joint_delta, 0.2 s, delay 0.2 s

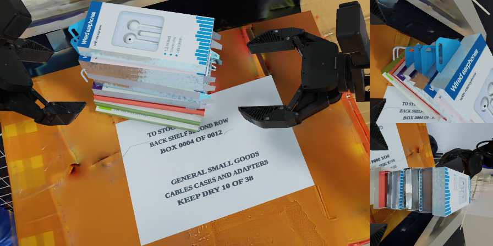R joints -7 -42 2 -124 -26 41 56, 448 -112 128, 30 86 -42, 94 -33 0, 108. L joints -48 51 -38 -115 30 66 -49, 497 144 97, 26 -58 -77, -91 -41 0, 108. Camera 150 17 704, 37 -6 -93, -17 -99 0

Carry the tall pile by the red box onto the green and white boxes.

done
